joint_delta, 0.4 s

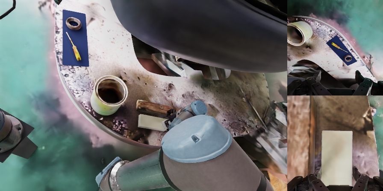R joints 69 -79 131 -142 -90 -134, 445 -332 17, 0 0 -100, -92 -40 0, 81. L joints 71 -127 111 -104 -83 -15, 376 354 442, 51 -4 -86, 3 100 -3, 88. Camera -5 -4 847, 54 -13 -83, 41 -82 39

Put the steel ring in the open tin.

R500435471592500500500 L578652516406506309453
